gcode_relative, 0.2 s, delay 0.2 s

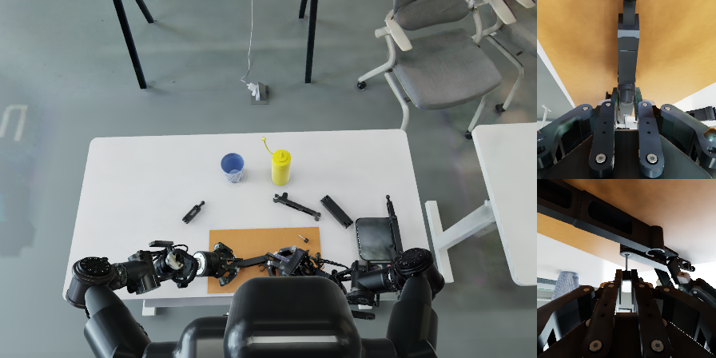R 298 4 72, 46 64 -61, -82 57 -3, 12. L 285 101 36, 15 -66 -74, 97 22 -1, 20. Camera 34 -2 1272, 41 1 -91, 0 -100 -1

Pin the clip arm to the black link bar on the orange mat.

T1 G91 G1 X0.4 Y-0.7 Z-3.7 A0.0 B0.0 C0.0 S0.0
T2 G91 G1 X0.0 Y0.0 Z0.0 A0.0 B0.0 C0.0 S7.4
